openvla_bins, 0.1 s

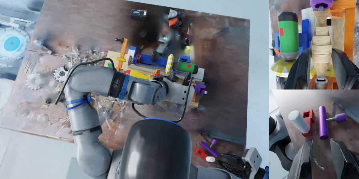R 285 226 808, -76 -28 59, 62 -59 52, 23. L 125 -17 769, 53 -14 83, -18 94 28, 27. Camera 859, 0 -31 -95

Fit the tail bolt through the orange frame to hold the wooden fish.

127 127 129 129 128 128 73 127 128 128 128 128 128 42
